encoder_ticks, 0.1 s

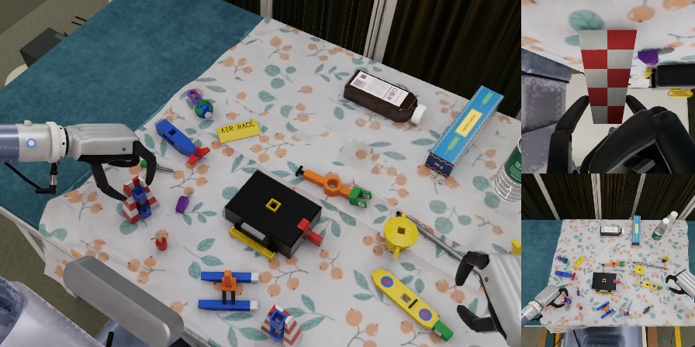R joints 17 -57 18 -80 -121 56 35, 370 -314 171, -9 63 -77, 83 47 29, 24, tips -36 71 128, -36 118 134, -33 84 80, -50 84 71, -68 90 65. L joints -30 -70 3 -99 84 52 -7, 304 200 70, -24 -83 -50, 96 -27 -1, 39, tips 46 61 130, 50 121 137, 39 83 80, 54 84 68, 70 91 59. Camera 9 -247 822, 48 32 -82, 55 -83 0
2243,1400,2257,1134,672,2686,2441,24,-36,71,128,-36,118,134,-33,84,80,-50,84,71,-68,90,65,1712,1253,2076,916,3008,2638,1972,39,46,61,130,50,121,137,39,83,80,54,84,68,70,91,59

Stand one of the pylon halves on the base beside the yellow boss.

2243,1400,2257,1134,672,2686,2441,31,-36,71,128,-36,117,134,-33,84,80,-50,84,71,-68,90,65,1715,1250,2076,918,3011,2643,1976,0,46,62,130,50,121,137,39,83,80,54,84,68,70,91,59
